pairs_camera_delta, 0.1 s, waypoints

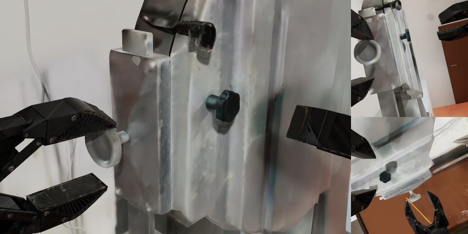R 110 10 372, -71 -24 66, -63 -20 -75, 56. L -69 33 430, 72 -20 66, -18 87 46, 67. Camera 695, 0 -94 -35

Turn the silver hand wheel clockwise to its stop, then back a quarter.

R: position x=+0 y=+0 z=+0 rotation rx=+0.2 ry=+0.1 rz=-0.1 grip=+1 | L: position x=+3 y=-1 z=-2 rotation rx=-1.4 ry=+2.7 rz=-2.4 grip=+1
